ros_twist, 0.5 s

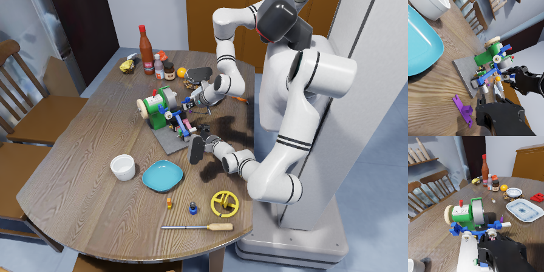R 355 -80 137, 52 -47 -71, -77 -62 -16, 29. L 291 -6 79, 47 -77 -43, -11 -53 84, 37. Camera 158 725 807, 11 -70 -71, -99 -15 -1

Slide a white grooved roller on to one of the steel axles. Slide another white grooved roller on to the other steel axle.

right_twist: {linear: {x: -0.014, y: -0.003, z: -0.011}, angular: {x: 0.05, y: 0.09, z: -0.09}}
right_gripper: {position: 0.000}
left_twist: {linear: {x: 0.000, y: 0.000, z: 0.000}, angular: {x: 0.00, y: 0.00, z: 0.00}}
left_gripper: {position: 0.037}
